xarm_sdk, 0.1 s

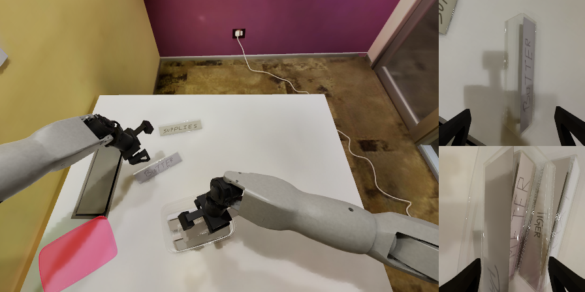R 323 105 131, -15 29 -95, 88 48 0, 62. L 569 356 139, 19 -28 -94, -82 -57 0, 79. Base. Head 0 58. Camera 161 58 838, 53 1 -85, 0 -100 -1
right.set_servo_cartesian([322.9, 105.4, 131.1, 179.9, -18.9, 118.6])
right.set_gripper_position(588)
left.set_servo_cartesian([569.2, 356.4, 139.1, 179.8, -19.6, -55.4])
left.set_gripper_position(749)
base.move(0.0, 0.0, 0.0)
head.move(0.0, 58.2)

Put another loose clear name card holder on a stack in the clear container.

right.set_servo_cartesian([321.4, 144.2, 131.7, 179.6, -19.6, 110.7])
right.set_gripper_position(548)
left.set_servo_cartesian([569.0, 356.5, 138.8, 179.8, -19.6, -55.4])
left.set_gripper_position(758)
